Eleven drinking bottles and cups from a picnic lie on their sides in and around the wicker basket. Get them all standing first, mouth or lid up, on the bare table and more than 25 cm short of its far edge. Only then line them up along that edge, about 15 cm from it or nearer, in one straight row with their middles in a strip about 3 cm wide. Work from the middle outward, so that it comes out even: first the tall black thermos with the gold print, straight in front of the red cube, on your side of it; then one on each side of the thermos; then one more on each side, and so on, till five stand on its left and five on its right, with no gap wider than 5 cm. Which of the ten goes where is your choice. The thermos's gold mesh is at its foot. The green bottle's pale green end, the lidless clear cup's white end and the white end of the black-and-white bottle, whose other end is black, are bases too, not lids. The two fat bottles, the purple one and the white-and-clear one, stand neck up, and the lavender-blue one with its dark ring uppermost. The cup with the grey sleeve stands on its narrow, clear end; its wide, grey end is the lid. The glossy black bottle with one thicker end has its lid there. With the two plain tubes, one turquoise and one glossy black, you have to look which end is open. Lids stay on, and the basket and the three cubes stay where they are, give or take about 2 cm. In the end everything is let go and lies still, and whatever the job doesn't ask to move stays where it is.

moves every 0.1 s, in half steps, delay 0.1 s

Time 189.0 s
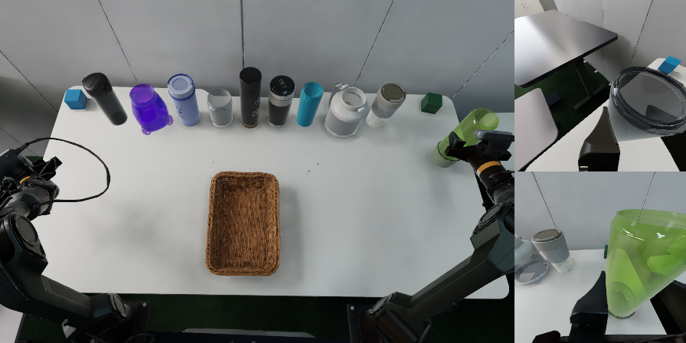C564 R656693371509538592599502490072 L350695341437560549566507575062

R481480548504494500490 L518500587494532493490
R478480549504492500490 L520500588494532495490
R480478550506492501490 L520500588496532494490
R480478550506494501490 L522500589495534496490
R480480550506494501490 L522500589498534495490
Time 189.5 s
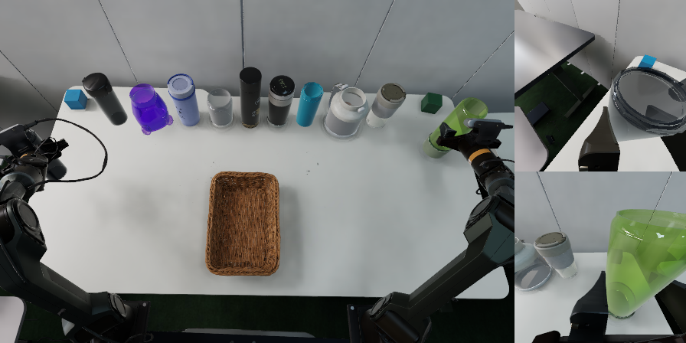C564 R651693381505539592600503494072 L353695361453565560581507558062

R480480550507494499490 L522500589500536496490
R480480550507494499490 L524500589502536496490
R481478548507494499490 L524500588503538497490
R481478548507494499490 L524500588506538496490
R481478548507494499490 L524498588508538497490
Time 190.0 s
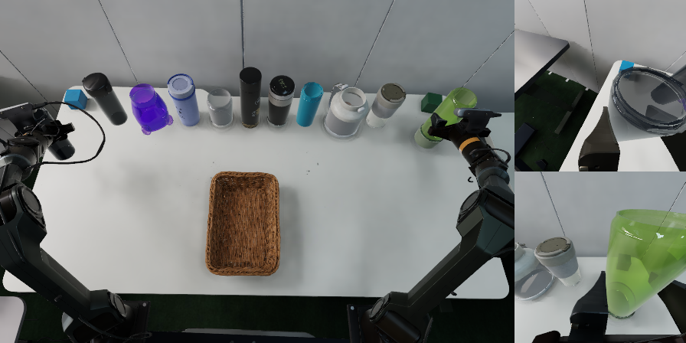C564 R647694390502538592600503497072 L356695379469565569593505537062

R480480550507494499490 L526498588511538496490
R480480550507494499490 L524498588511538496490
R480480550507494499490 L523498585512540497490
R481482548507494499490 L524498583514542498490
R481482548508496497490 L528500580514542498490
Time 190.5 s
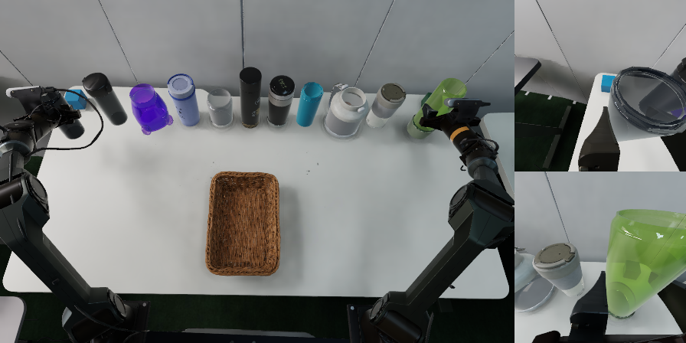C564 R642694399499537593600502500072 L359697397489560579599503512062

R481484548508496497490 L531502577517542497490
R487482534507496499490 L526500551511530496490
R488486532507496499490 L526502540511530496490
R489488535507494499490 L526502536511532496490
R493486530507496499490 L521500527510526498490
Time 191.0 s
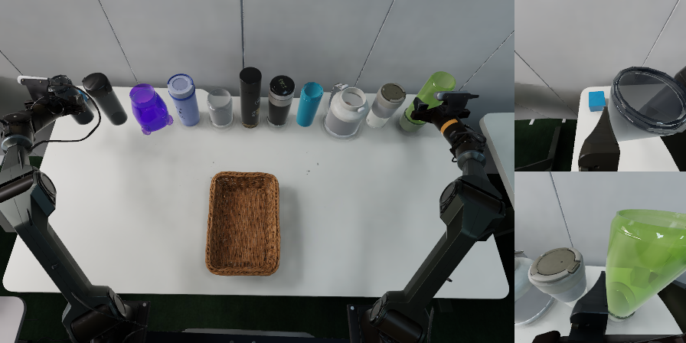C564 R638696405497536593600502503072 L363699409506554584600501491062

R496490518507498499490 L517506512505516498490
R498492510507498499490 L512508503503508499490
R500496509507498499490 L507510503503506497490
R501500507507498499490 L507512503503504497490
R501498507507498499490 L507512503
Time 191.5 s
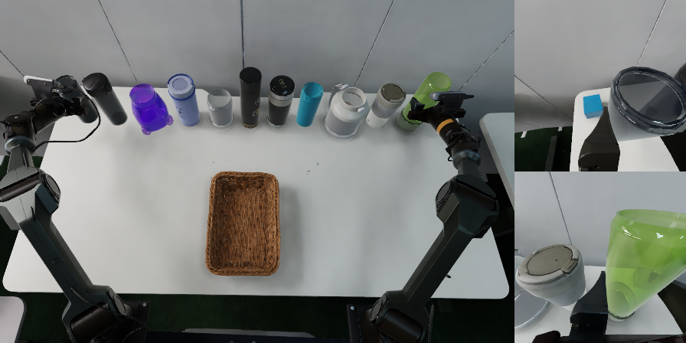C564 R638700408496536593600501503072 L364703412515552584598502481062

R501496507507498499490 L505508502
R499502506 L505508502
R500506504 L504510502
R500506504 L504504502
R498510504 L504504502
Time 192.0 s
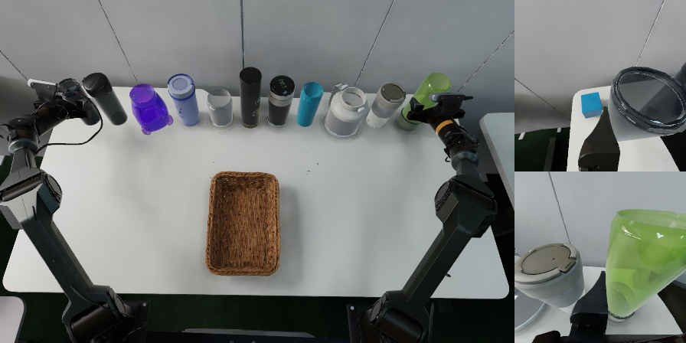C564 R638700409497534594600501503072 L365706413516551584598502480062

R499514502 L504508500
R499514502 L504508500
R499512502 L504508500
R499512502 L504508500
R497512501 L505508498
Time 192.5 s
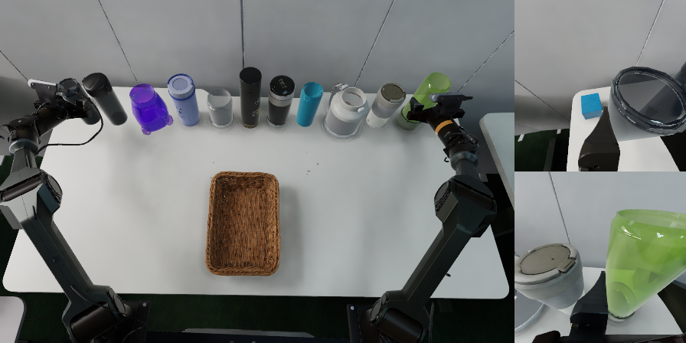C564 R638700409497533594600500503072 L365706413516550585598502480062

R498512499 L505508498
R500512500 L504508500
R498512499 L504508500
R498512499 L503506499
R498510499 L503506499
